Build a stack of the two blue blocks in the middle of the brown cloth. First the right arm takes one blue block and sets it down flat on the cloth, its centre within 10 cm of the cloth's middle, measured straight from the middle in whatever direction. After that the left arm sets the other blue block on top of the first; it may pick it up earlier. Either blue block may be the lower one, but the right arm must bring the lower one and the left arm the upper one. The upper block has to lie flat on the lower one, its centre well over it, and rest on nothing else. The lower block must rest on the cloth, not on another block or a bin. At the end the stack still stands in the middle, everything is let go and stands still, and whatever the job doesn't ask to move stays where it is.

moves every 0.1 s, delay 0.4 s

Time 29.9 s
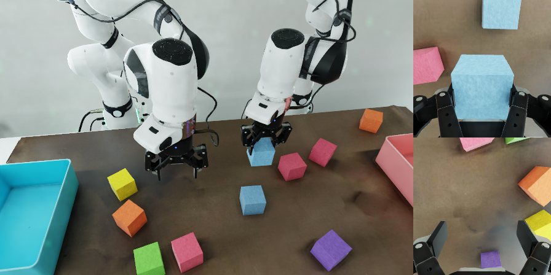C544 R479640355496600498400496492087e422545455 L540647382497600497401497490061e599544482

R506498506502497495500 L494518466503498496490
R507498505502498495500 L495519469502498496490
R507498504502498495500 L497520473502498496490
R504497503502498497500 L499522476502498495490
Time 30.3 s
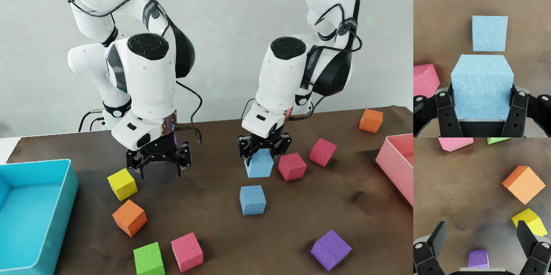C544 R471638354496600498400496492087e419544459 L537647371496600498400496491061e599548471

R502497501 L501522479502498495490
R501498501 L503520481502497495490
L504522484502497495490
L506523486502497495490
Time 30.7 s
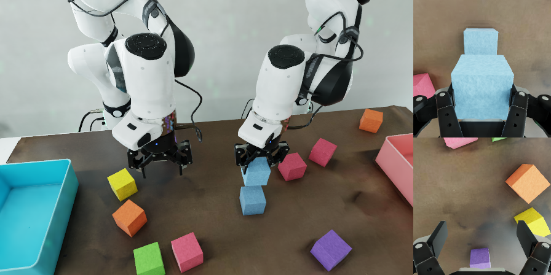C544 R472638356498600499400498491087e419543460 L534648365495600498400495492061e598551465

L506525487502497495490
L506524488502497495490
L506522488501498495490
L506520488501498495490
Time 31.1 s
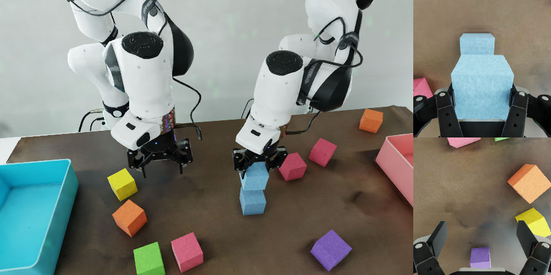C544 R472638356500600499400500490087e419543460 L532650363495600499400495492061e598553461

L505518488501498495490
L505517488501498495490
L506517488501497495490
L504517490501498496490
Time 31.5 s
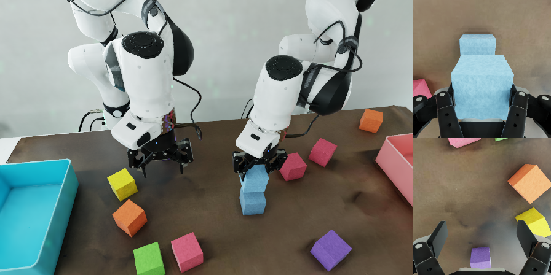C544 R472638356500600499401500490087e419543460 L533651363496600500400496492061e598554460

L502514494501499498490
L501509497
L501503500
L502497501
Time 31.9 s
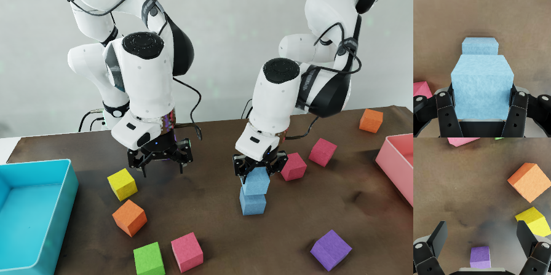C544 R472638356500600500401500490087e419543460 L533653361498600499400498491061e597555459

L502495502
L502495503
L502497503
L502497504
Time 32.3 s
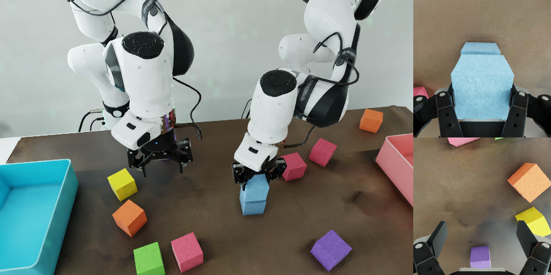C544 R472638356500600500401500490087e419543460 L533657359499600500401499490061e597557455

L502497504
L502498504
L502499504
L502500504
L501501503
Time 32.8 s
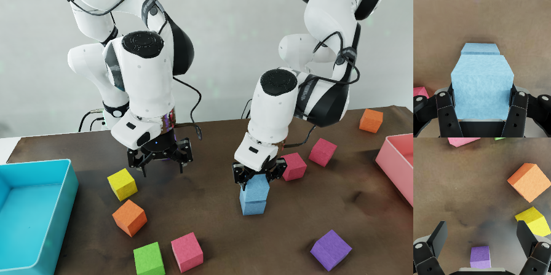C544 R472637356500600500401500490087e419543460 L533656359499600500401499490061e597557456

L501501502
hold
hold
hold
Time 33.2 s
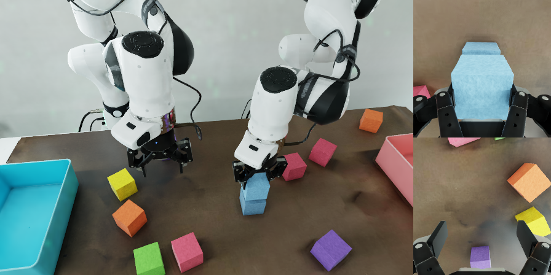C544 R472637356500600500401500490087e419543460 L534656359500600500401500490061e597557456

hold
hold
hold
hold
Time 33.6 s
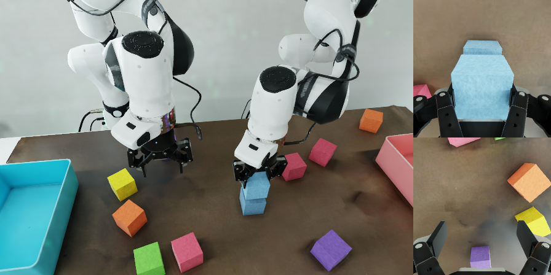C544 R472638356500600500401500490087e419543460 L534656360500600500400500490061e597557457

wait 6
L499503497
L499505494
L499508493
L499511491
L499513492
L499515492
L498514493
L498513493
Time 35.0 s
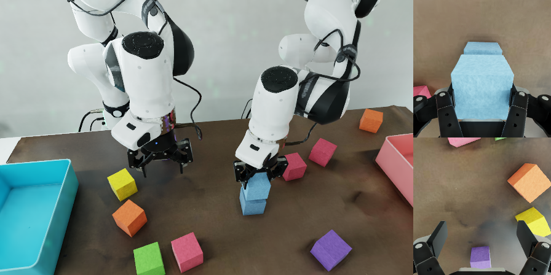C544 R472638356500600500400500490087e419543460 L534656359500600499401500490061e597557457

L498511494501500499526
L499508494500500499526
L499507493500500499526
L499506493500500499522
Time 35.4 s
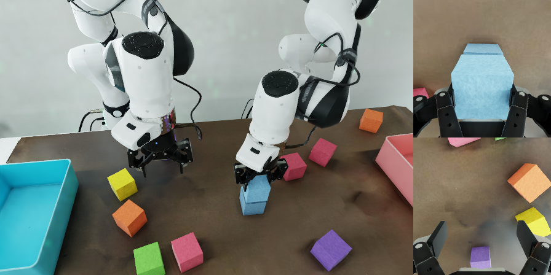C544 R472638356500600500400500490087e419543460 L534658359499600500401499489061e597557456

L499506493500500499509
L499506493
L498505494
L497504494
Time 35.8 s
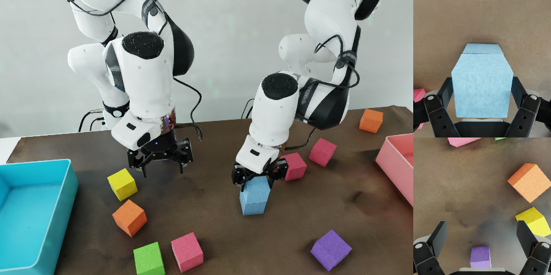C544 R472638356500600500400500490087e419543460 L534659359499600500401499489083e597558455

L496502495
L497500497
L498499499
hold
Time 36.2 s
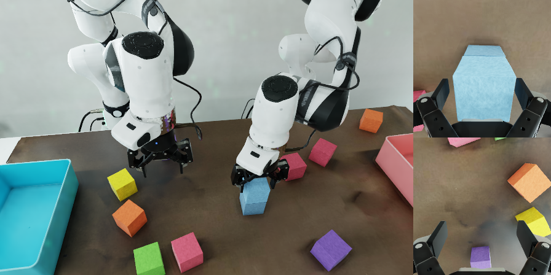C544 R472638356500600500400500490087e419543460 L535660358500600500401500490087e597558455

L501489501
L502480502
L502466503
L503454505
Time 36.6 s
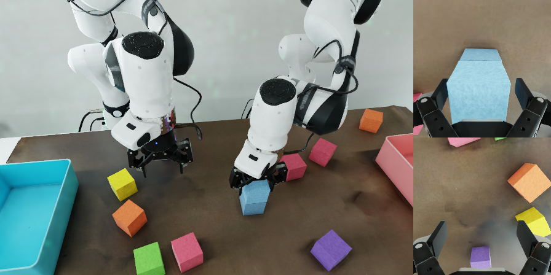C544 R472638356500600500400500490087e419543460 L534661357500600500401500489087e596559453

L503442507
L502434509
L501436511
L499442512502501502500
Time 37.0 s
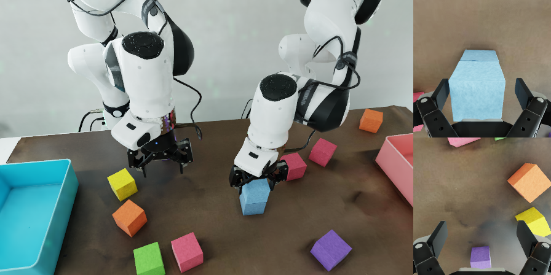C544 R472638356500600500400500490087e419543460 L533656355500600499401500489087e596559454

L498462513503502503500
L497480513503502503500
L497493513503503503500
L497498513504503503500
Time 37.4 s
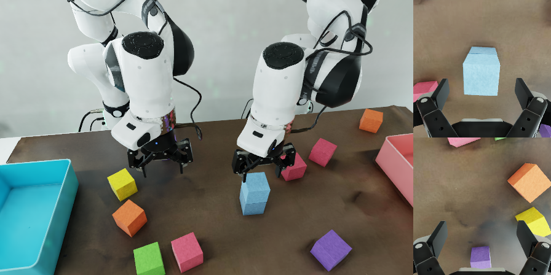C544 R472638356500600500400500490087e419543460 L534639354502600498401502488087e596557456

L497498513504503503500
L497498513504502503500
L499498510503502502500
L501497507
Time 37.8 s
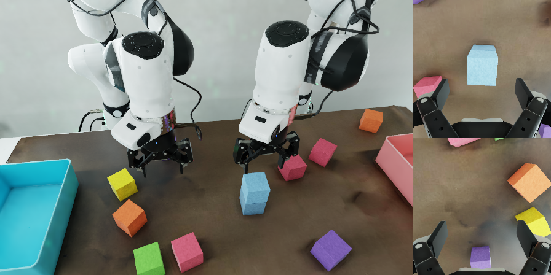C544 R472638356500600500400500490087e419543460 L534632354502600497401502487087e596556458

L502497505
L503497503
L503498502
L503500502
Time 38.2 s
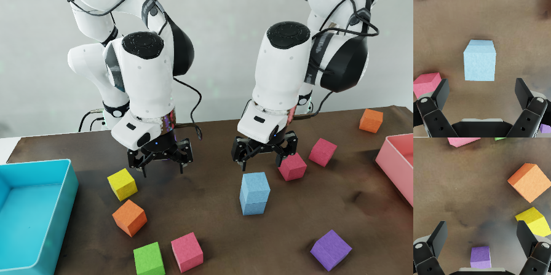C544 R472638356500600500400500490087e419543460 L533633356500600500401500489087e596556458

L502502502
L500502501
hold
hold
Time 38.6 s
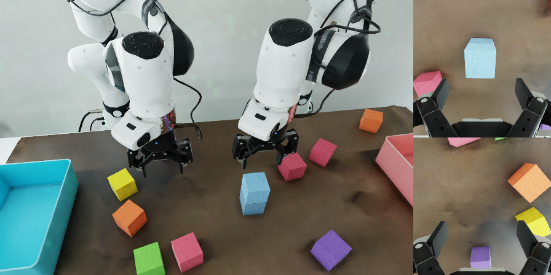C544 R472638356500600500400500490087e419543460 L534632357500600501401500490087e596556458

hold
hold
hold
hold
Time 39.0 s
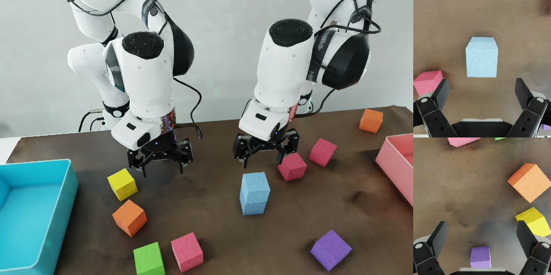C544 R472638356500600500400500490087e419543460 L534632358500600501401501490087e596555459

hold
hold
hold
hold
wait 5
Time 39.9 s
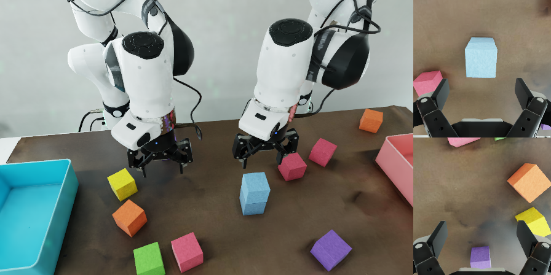C544 R472638356500600500400500490087e419543460 L534632357500600501401500490087e596555459

hold
hold
hold
hold
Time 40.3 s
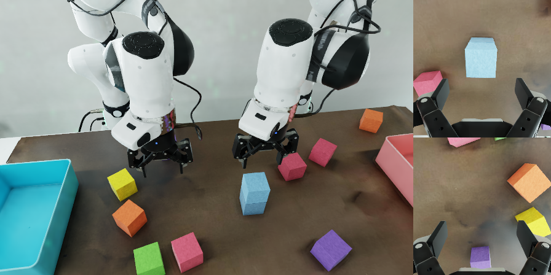C544 R472638356500600500400500490087e419543460 L534632357500600501401500490087e596555459

done
